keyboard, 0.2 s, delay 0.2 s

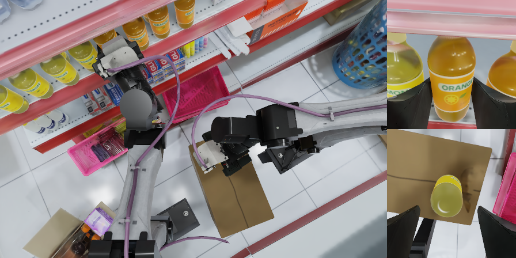R 92 698 82, -43 87 -25, -50 0 87, 75. L -189 469 301, -51 -25 82, 86 -5 51, 45. Camera 1229, 0 98 21, 100 0 0

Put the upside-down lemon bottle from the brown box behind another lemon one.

L> x45
